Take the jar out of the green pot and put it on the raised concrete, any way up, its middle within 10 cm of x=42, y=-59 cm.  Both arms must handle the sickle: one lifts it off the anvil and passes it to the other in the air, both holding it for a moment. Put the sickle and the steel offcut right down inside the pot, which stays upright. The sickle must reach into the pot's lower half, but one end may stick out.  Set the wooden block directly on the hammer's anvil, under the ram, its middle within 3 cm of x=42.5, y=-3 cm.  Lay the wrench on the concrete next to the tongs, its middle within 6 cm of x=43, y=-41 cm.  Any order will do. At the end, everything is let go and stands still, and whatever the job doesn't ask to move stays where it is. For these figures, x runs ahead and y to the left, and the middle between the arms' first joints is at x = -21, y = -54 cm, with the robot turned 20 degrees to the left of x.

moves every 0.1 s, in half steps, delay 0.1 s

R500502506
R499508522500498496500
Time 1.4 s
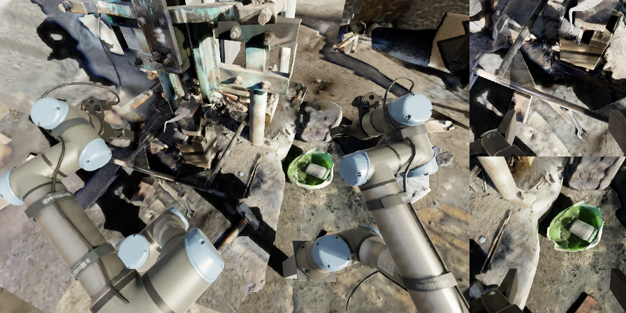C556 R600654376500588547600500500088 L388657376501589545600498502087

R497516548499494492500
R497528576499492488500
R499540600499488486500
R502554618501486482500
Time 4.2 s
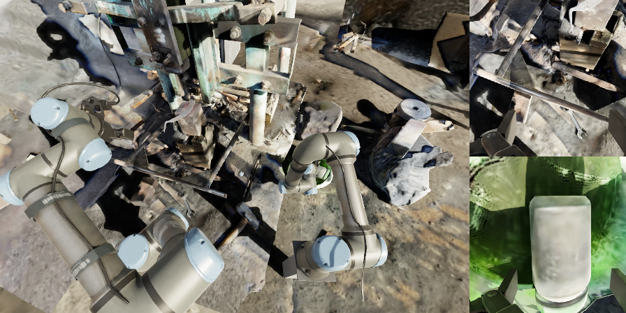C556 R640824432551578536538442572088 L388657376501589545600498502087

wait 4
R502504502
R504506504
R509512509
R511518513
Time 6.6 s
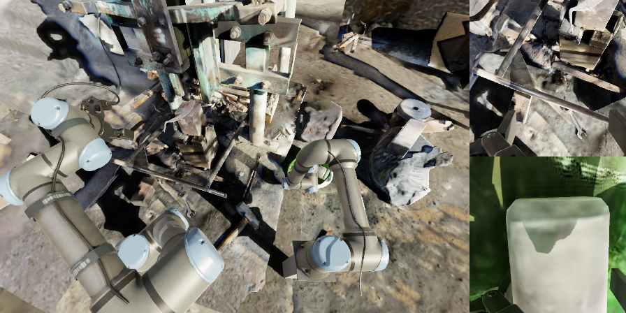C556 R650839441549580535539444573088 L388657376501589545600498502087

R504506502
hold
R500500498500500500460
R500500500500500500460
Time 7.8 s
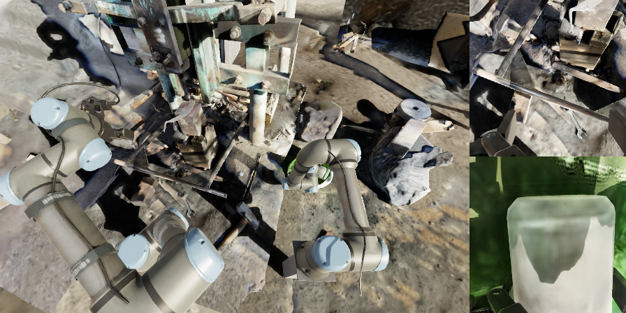C556 R649838440549580535539444573082 L388657376501589545600498502087

R488466497
R488466495
R486466495
R488468495
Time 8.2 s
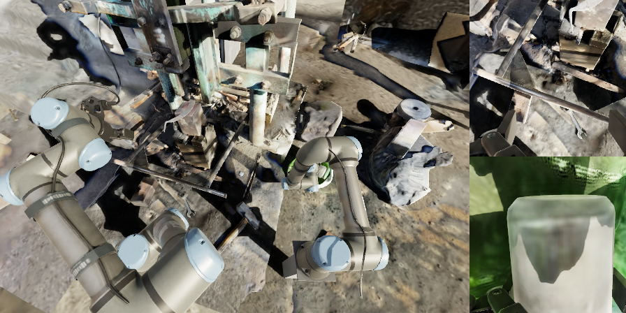C556 R647832438549580535539444573082 L388657376501589545600498502087

R488474497
R492478499
R494486500
R498490502
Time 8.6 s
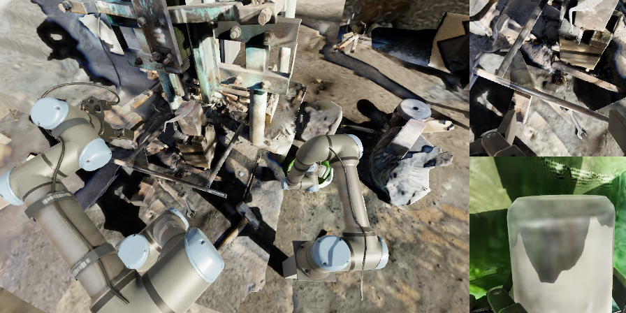C556 R645829437549580535539444573082 L388657376501589545600498502087

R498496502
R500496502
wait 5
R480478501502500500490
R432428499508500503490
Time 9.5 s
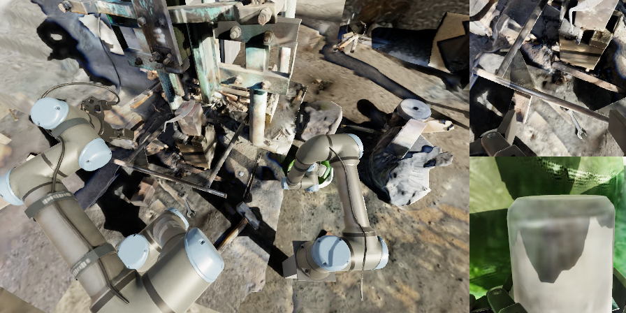C556 R645827437549580535539444573082 L388657376501589545600498502087

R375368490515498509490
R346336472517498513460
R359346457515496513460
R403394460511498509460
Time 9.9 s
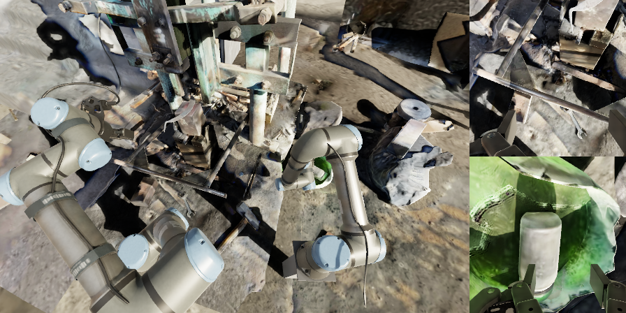C556 R623804434545579542541440569051 L388657376501589545600498502087

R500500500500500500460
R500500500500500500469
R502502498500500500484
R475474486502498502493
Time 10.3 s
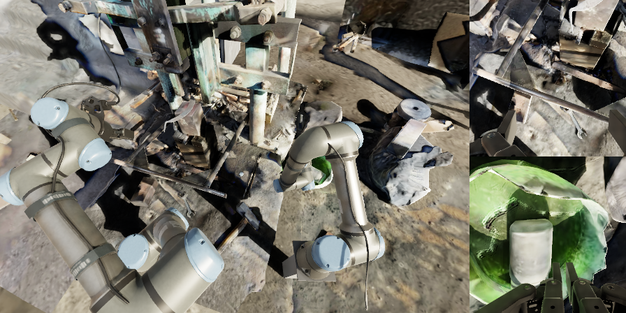C556 R617798432543579544542439567005 L388657376501589545600498502087

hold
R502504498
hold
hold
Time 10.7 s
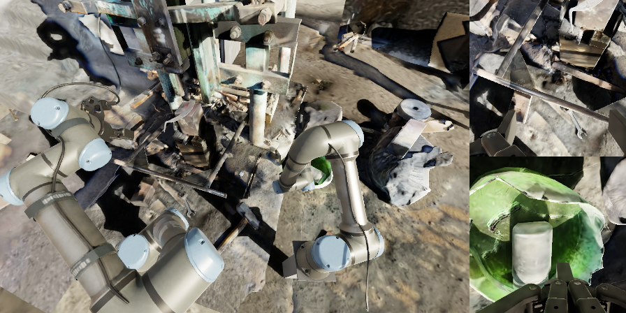C556 R616796431542579545542439567000 L388657376501589545600498502087

hold
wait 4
R502504500500500502514
R504506500498500502505
R510514499498502504517
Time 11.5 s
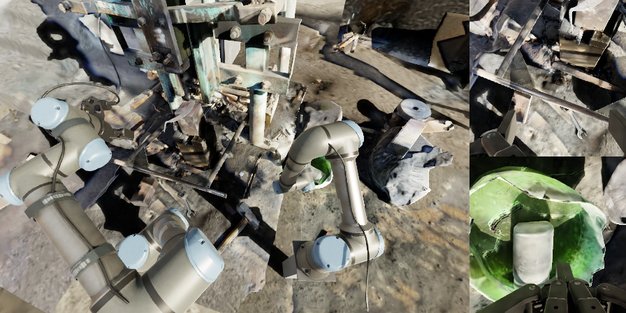C556 R616797431542579545542439567007 L388657376501589545600498502087

R514520499498502504506
R518524499498502504525
R518524499496502504519
R518524499496502504528
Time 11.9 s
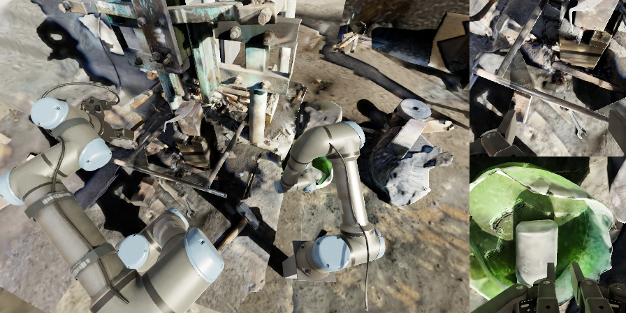C556 R619800431540581543544441568024 L388657376501589545600498502087

R518526499496502506516
R516526499498500506527
R518524499498500506515
R518524499496500504527
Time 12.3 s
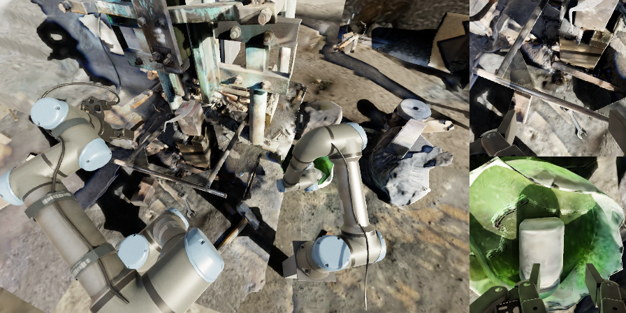C556 R622805431538583541547444569052 L388657376501589545600498502087

R518524499496502504516
R516526499496502504527
R518526499498502506516
R518524499498502506514
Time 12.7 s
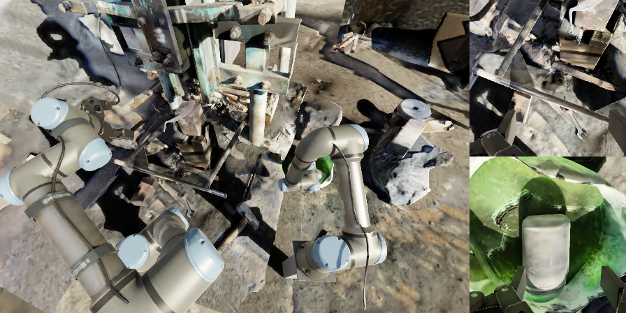C556 R625809430536585539549447569080 L388657376501589545600498502087

R518524499496502506500
R516524499
R518526499496502504500
R512516497
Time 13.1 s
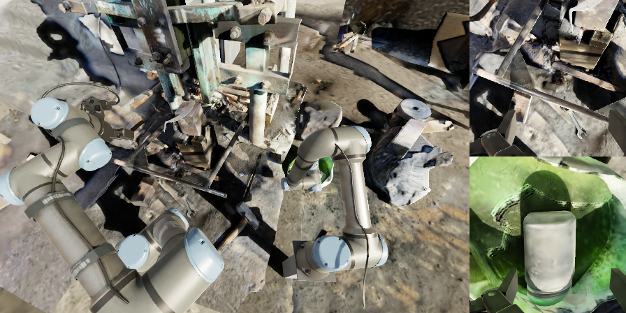C556 R628814430533587537552450570088 L388657376501589545600498502087

R510514499498500504500
R510516497
R512516499498500504500
R510514499
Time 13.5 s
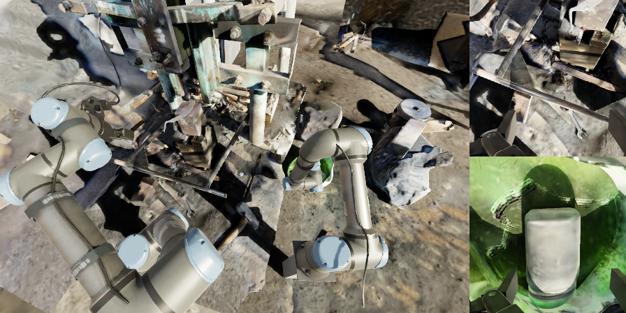C556 R631817430531588536553452570088 L388657376501589545600498502087

R510514499498502504500
R510516499
R508510499
R506510500498500502500
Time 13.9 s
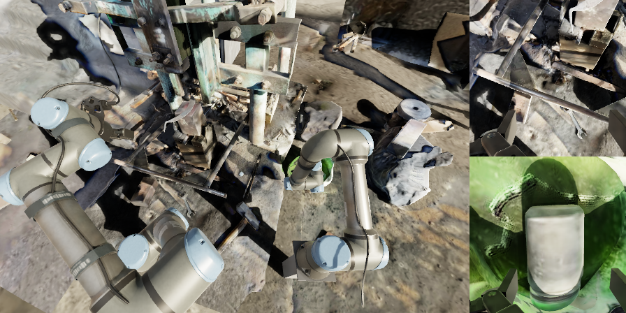C556 R633820430530589535554454570088 L388657376501589545600498502087

R506508500
R508512499
R506510500498502502500
R506508500
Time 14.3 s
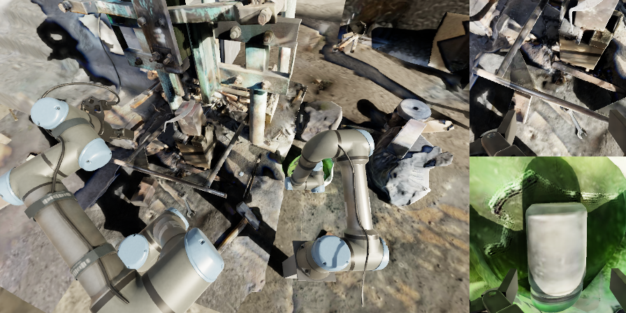C556 R634821430529589535555455570088 L388657376501589545600498502087

R506508500
R506506500
R504506500
R504506500498500502500
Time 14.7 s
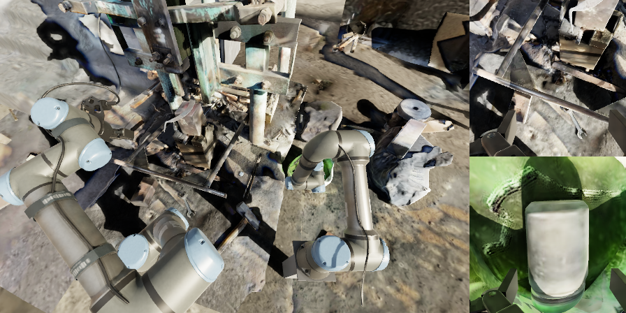C556 R635823430529590534556456570088 L388657376501589545600498502087

R504506500
R504506500
R502504500
R502504500
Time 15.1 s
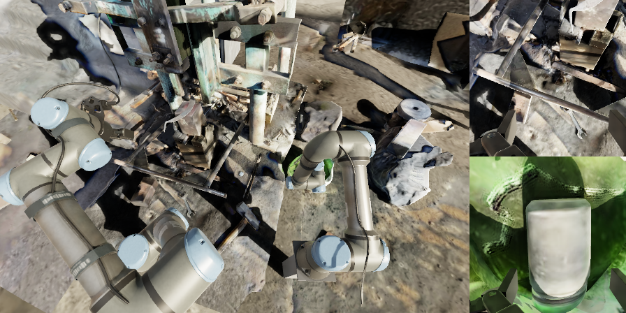C556 R635824429528590533556457570088 L388657376501589545600498502087

R504504500
R502504500
R502504500500500502500
R502504500
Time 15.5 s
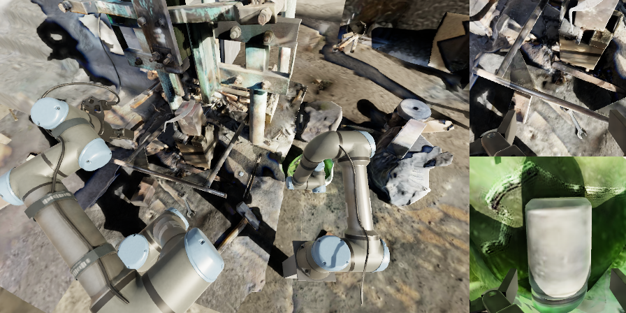C556 R636825429528590533556457570088 L388657376501589545600498502087

R504504500
R504504500
R502504500498500502500
hold
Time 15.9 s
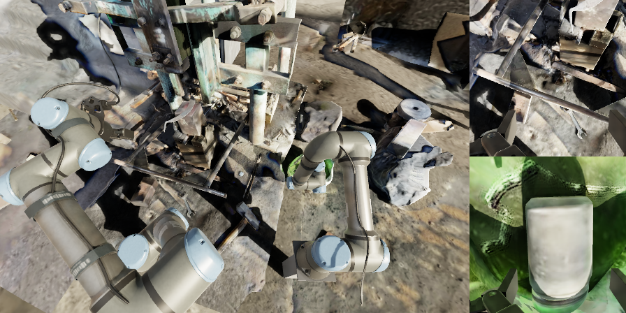C556 R637825429527590533557457571088 L388657376501589545600498502087

hold
R500498504
R500496504
R500498502
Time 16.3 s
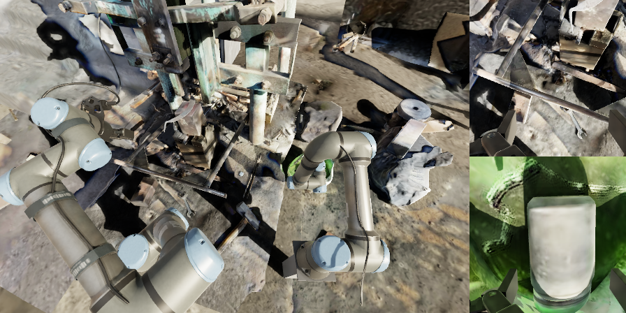C556 R637826429526591532557459571088 L388657376501589545600498502087

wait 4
R502504502
R502510504
R503520508
R503528510
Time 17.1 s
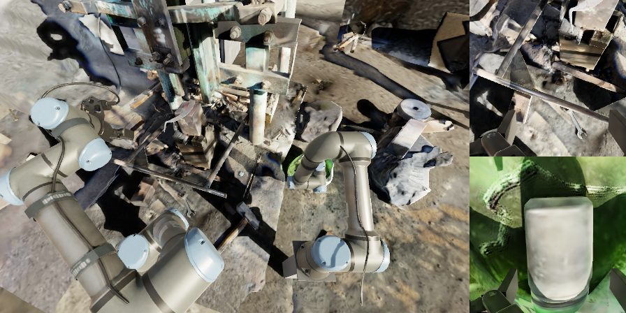C556 R637826430526591532557458571088 L388657376501589545600498502087

R503532512
R503532512500498500500
R503534510
R503532512
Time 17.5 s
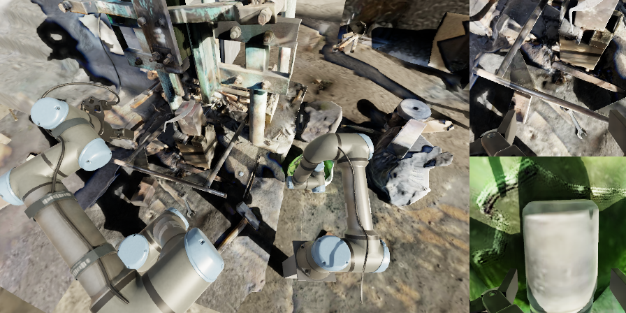C556 R637831432526591533557458571088 L388657376501589545600498502087

R503530510
R503526508
R504522504
R504520504
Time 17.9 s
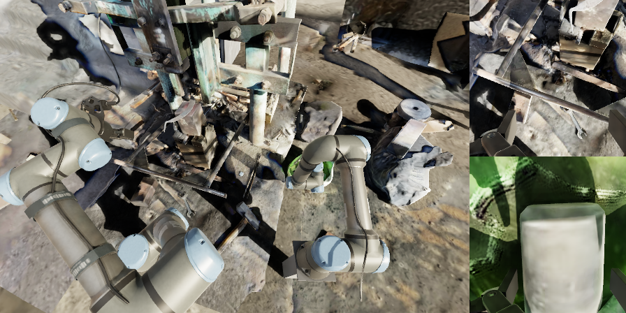C556 R638836434526591533556458571088 L388657376501589545600498502087

R504518504
R502518504
R504518502
R504518502
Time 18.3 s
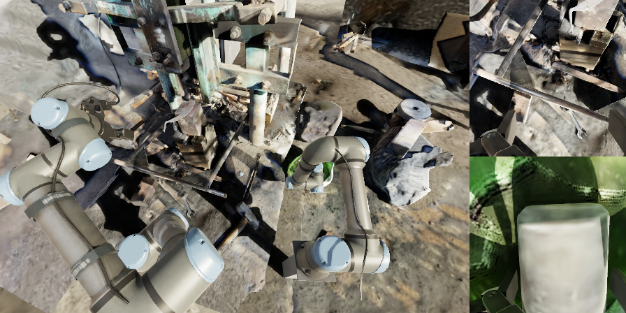C556 R639839435526591533556458571088 L388657376501589545600498502087

R506516506
R505514508
R507512510
R509510507
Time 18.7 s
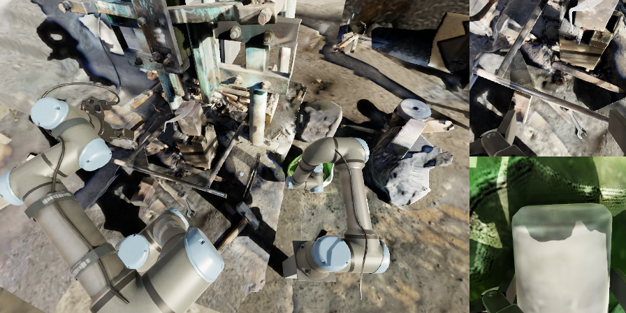C556 R640841437526591533556458571088 L388657376501589545600498502087

R511508509
R509506509
R509506511
R509508509
